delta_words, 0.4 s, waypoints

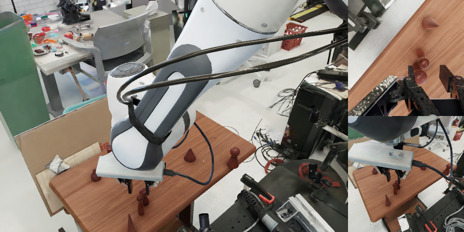R -89 616 510, 0 100 0, -100 0 9, 41. Camera 713, 0 60 80, 100 0 0

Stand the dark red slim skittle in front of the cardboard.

R down 32 near 3 tipaway 0 close 1
